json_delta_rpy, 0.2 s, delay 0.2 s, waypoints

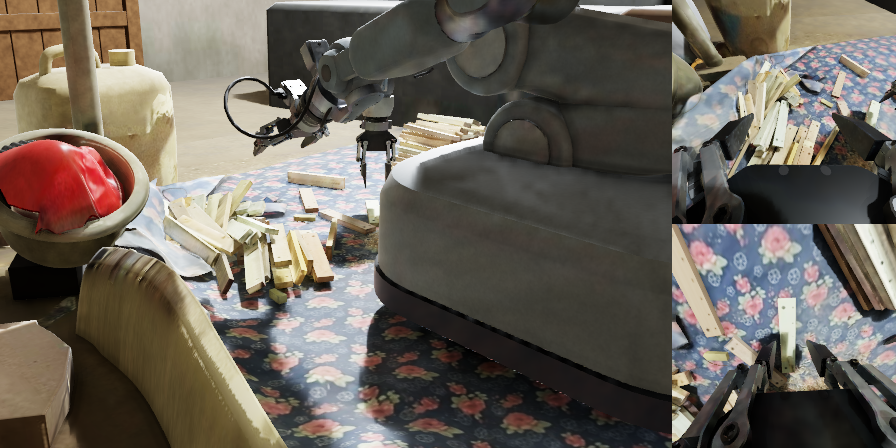R 365 -125 71, -4 3 -100, -65 -76 1, 45. L 298 211 216, 79 -11 -60, -13 -99 1, 101. Camera -683 969 515, 69 -64 -34, -68 -74 0

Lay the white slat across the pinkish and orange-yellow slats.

{"right": {"position": {"x": 1.4, "y": 1.4, "z": -30.1}, "rotation": {"roll": 0.1, "pitch": 0.1, "yaw": -0.2}, "grip": 0.46}}
